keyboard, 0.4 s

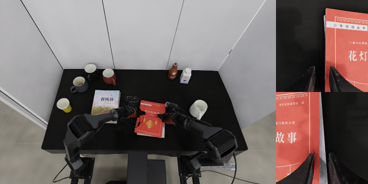R 183 945 382, -13 92 38, 95 22 -21, 19. L 5 942 422, 27 89 37, 96 -22 -19, 19. Camera 970, 1 85 52, 100 -1 0

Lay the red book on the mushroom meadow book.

R> a8 w2 x1 L> d8 f2 s3 x1
